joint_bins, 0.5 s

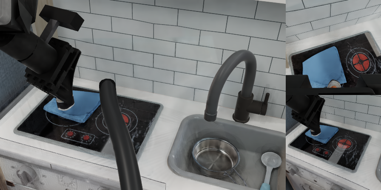R joints 19 101 63 -23 25 30, 376 74 126, 54 -27 -80, -33 -94 8, 26. Camera -118 -270 570, 76 26 -60, 32 -95 0

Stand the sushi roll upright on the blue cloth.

120 155 157 135 111 98 68
